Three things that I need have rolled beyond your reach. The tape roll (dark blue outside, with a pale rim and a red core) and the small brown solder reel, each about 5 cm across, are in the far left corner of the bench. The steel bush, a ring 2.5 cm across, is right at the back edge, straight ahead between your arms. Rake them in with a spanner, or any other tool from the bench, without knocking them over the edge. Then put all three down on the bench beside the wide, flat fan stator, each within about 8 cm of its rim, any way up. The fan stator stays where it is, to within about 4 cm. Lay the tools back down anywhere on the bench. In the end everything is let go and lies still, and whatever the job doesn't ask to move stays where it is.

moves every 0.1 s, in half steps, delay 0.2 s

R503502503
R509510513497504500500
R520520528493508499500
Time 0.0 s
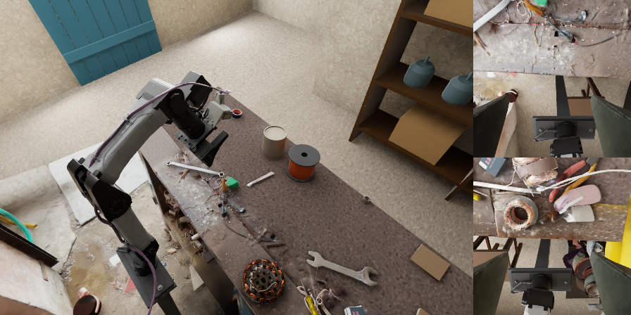C546 R587642256532590529564502424087 L473642392533590529564501423087

R533534547489514498500
R539546565485520495500
R541556581484528491500
R539566595485534487500
R535574609484540481500
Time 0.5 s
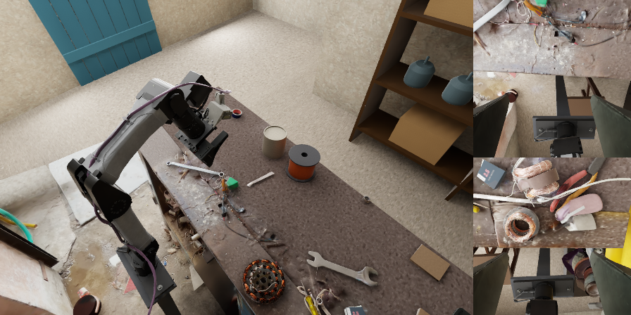C546 R592648266534591523562497421087 L473642392533590529564501423087

R524580622485542474500
R511586634489544467500
R496588639496544459500
R480588642504544453500
R463588640510542448500
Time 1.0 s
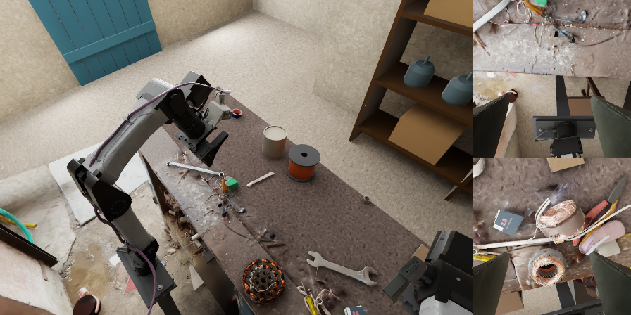C546 R595665294548587509548483414087 L473642392533590529564501423087

R447584634519540445500
R435580624526536443500
R426572610533530444500
R422562594537526445500
R422550578538522450500
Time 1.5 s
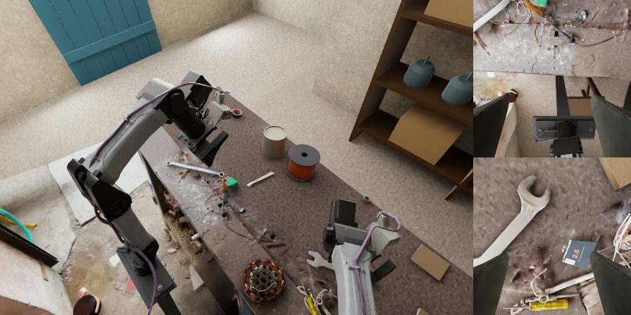C546 R581686326572569507529479407087 L473642392533590529564501423087

R428540562536518455500
R440530551537514460500
R455514540534510466500
R475502523525508474500
R495498506516508482500
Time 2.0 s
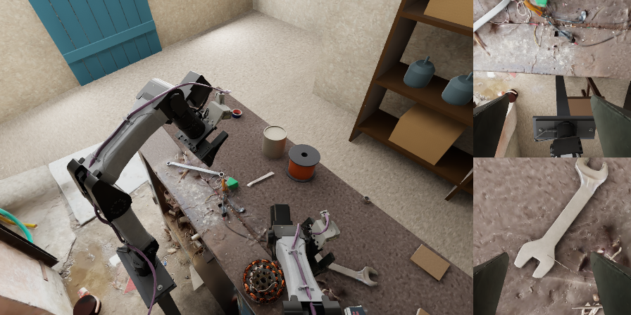C546 R562698341587548515520493402087 L473642392533590529564501423087

R504498501509508487500
R506498500505506491500
R506500500502504491500
R504498501502502491500
R504498501501502493500
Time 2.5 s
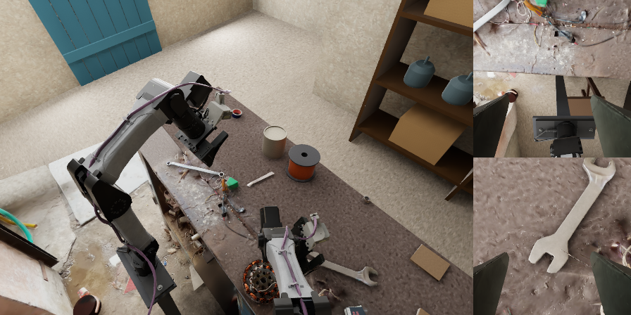C546 R560698343590541516518499402087 L473642392533590529564501423087

R503500500501502493500
hold
hold
hold
hold
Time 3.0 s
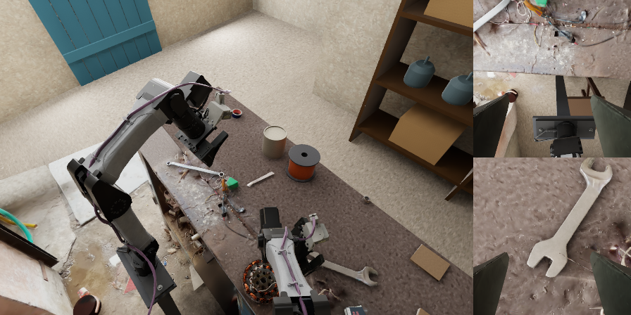C546 R561698343591538515516499401087 L473642392533590529564501423087

hold
hold
R503510503502500501489
R507520504502500501489
R511536502499500502493
R514546496493500502500
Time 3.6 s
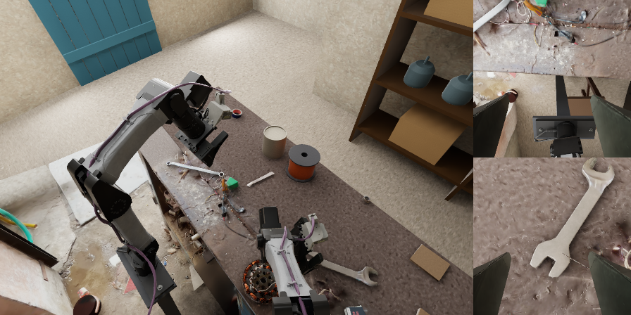C546 R561698344592537516516502401080 L473642392533590529564501423087

R515544492492500501500
R514538493492500501500
R514530493493500502500
R514526493493502502500
R514526493493502502500
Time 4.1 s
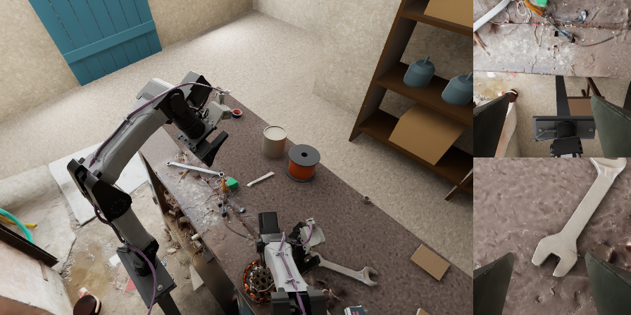C546 R561705345591537517517503402076 L473642392533590529564501423087

R515522495
R514520496
R514518496
R514514496
R514512493
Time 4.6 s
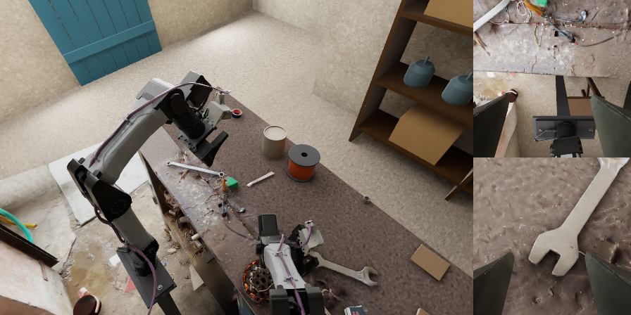C546 R561709345592537516517501401076 L473642392533590529564501423087

R514510493
R514508493
R514508493
R514508493
R514508493
R510506495497500503460
R504506495497500503460
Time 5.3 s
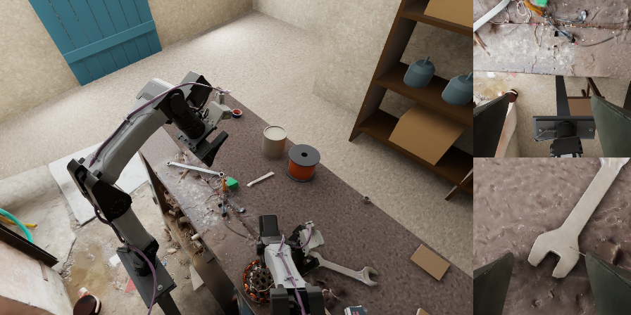C546 R561709345592537516516501401076 L473642392533590529564501423087

R501506496496498502475
R500506497497498503480
R498506496496498502480
R498506496497498503480
R498506496
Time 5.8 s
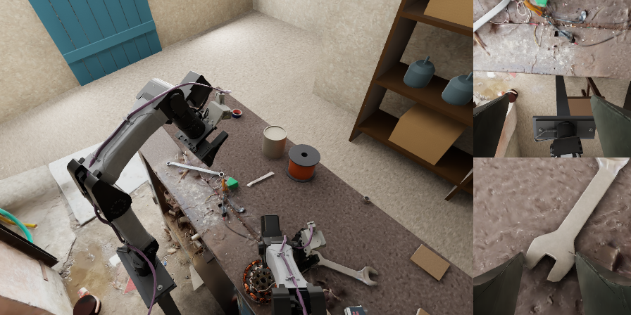C546 R562710345592536515516501401055 L473642392533590529564501423087

R498506496
R498506496
R498506496
R498506496
R498506496
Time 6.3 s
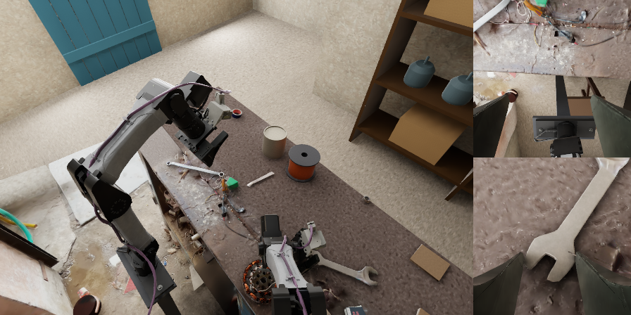C546 R562710345592536516516501401055 L473642392533590529564501423087

R498506496
R498506496
R500506497
R498506499
R498504499
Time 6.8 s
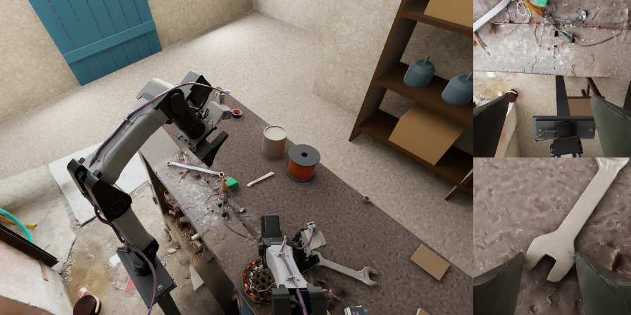C546 R562710345592536516516501401055 L473642392533590529564501423087

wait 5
R499498510499494502490
R499494520500488500490
R497490537497476500490
R494484553497466500490
R489484567494454500490
R484484579493446502490
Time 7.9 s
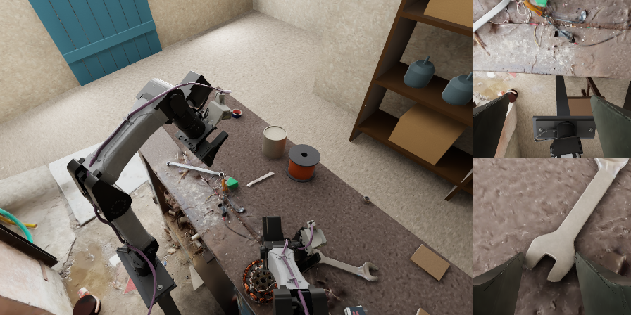C546 R563709348591535522523501403055 L473642392533590529564501423087

R481484584490440502490
R479486588490438502490
R475486590492436501490
R477486591494438498490
R476486595497440495490
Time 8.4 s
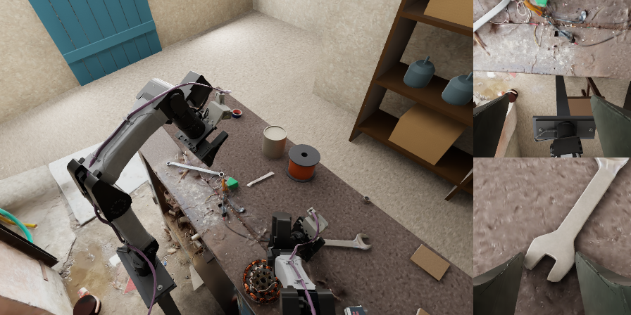C546 R564709361579538548552500414055 L473642392533590529564501423087

R465488607501436498490
R464490609501438498490
R469490606501442498490
R496492600501454498490
R516492591503466497490
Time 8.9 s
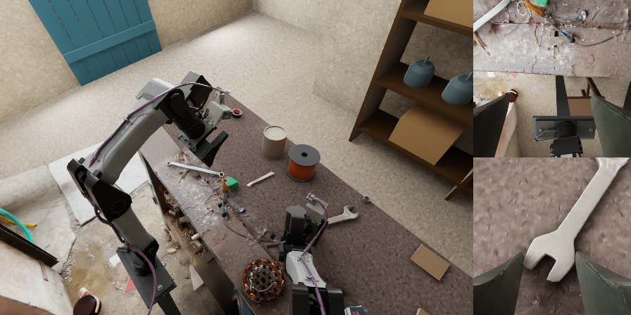C546 R564709376558540571578497438055 L473642392533590529564501423087

R526494580504476498490
R515494556504488498490
R507508541501492498493
R506504539
R508500539
